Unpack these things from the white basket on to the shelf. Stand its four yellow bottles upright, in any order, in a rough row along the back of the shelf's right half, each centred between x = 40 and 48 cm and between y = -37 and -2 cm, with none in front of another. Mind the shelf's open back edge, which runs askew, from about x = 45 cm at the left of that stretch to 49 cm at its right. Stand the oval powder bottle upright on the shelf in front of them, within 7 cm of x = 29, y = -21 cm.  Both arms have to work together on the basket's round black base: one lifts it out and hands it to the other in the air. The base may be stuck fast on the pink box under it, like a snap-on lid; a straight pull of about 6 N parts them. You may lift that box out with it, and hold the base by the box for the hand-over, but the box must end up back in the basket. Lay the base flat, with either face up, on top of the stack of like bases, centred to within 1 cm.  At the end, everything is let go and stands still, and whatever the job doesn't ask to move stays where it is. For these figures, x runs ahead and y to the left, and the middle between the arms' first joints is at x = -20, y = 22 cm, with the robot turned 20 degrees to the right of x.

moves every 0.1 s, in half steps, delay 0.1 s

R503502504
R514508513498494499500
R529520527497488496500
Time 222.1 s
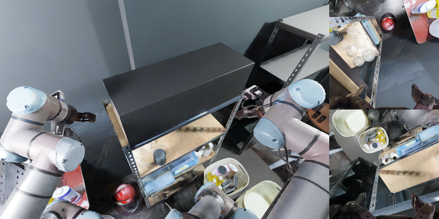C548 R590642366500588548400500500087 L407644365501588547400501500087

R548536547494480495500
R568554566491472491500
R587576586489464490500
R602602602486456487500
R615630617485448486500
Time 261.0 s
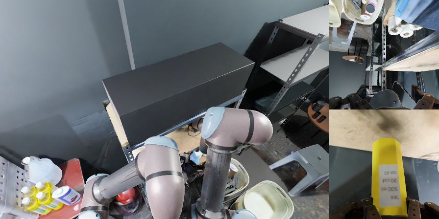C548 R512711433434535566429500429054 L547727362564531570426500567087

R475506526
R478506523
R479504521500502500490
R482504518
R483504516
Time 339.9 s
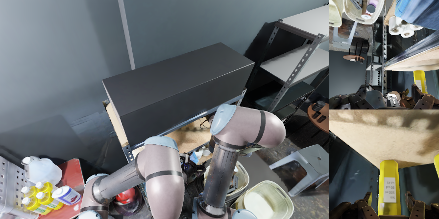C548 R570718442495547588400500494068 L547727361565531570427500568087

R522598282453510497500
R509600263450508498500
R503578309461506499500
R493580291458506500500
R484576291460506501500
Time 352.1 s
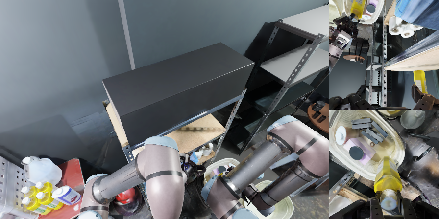C548 R602808361467591525454508411033 L547727361565531570427500568087

R522462537497492501490
R526448548498490499490
R528432558498486499490
R528414567496486498490
R526394575496484500490
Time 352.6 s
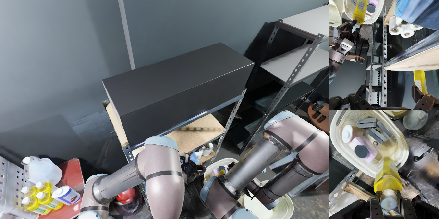C548 R605802367465591523458507409033 L547727361565531570427500568087

R521372581496482500490
R513350584496480500490
R502330583496480500490
R491310580496478498490
R474290572496478498490
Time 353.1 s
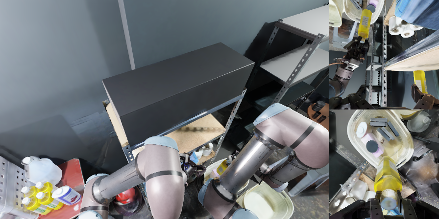C548 R608783379463591518467505406033 L547727361565531570427500568087

R459274562496478498490
R444262548496478498490
R429254533496478498490
R440310518496484498490
R431308505496484498490
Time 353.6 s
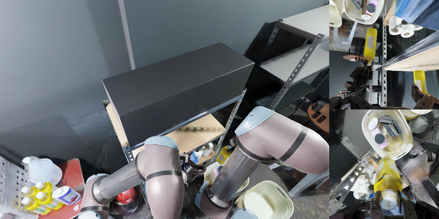C548 R601750388462592512478503402033 L547727361565531570427500568087

R422306492496484498490
R408292478496482498490
R397284464496482498490
R391288450496482498490
R392300439496482498490
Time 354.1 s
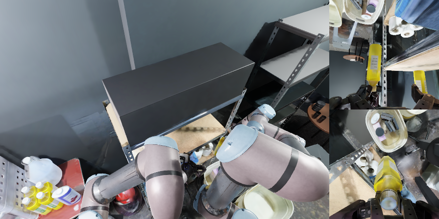C548 R589720387462592507487502401033 L547727361565531570427500568087

R398320431496484498490
R405342430496486498490
R419368433498488499490
R435396442498492499490
R453426455498494499490
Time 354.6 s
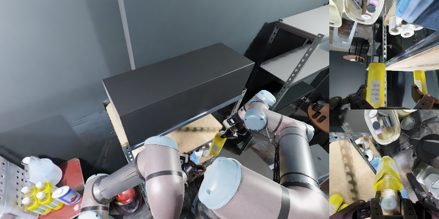C548 R574694378462593502495500400033 L547727361565531570427500568087

R470452470
R484472483
R493486492
R497492496
R500496500
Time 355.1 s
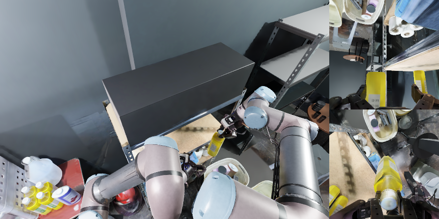C548 R569687373462593501497499400033 L547727361565531570427500568087

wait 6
R487502498 L508500511
R476502500 L516500518
R464502501 L523500526
R456502499 L529500532
R452500499 L530500534
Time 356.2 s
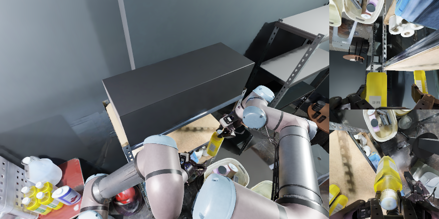C548 R567687373463593500497499400033 L548727363565531570427500568087

R452500499 L532500535
R456500499 L532500535
R462502500 L532500535
R470502499 L534502536
R472502498 L534502536
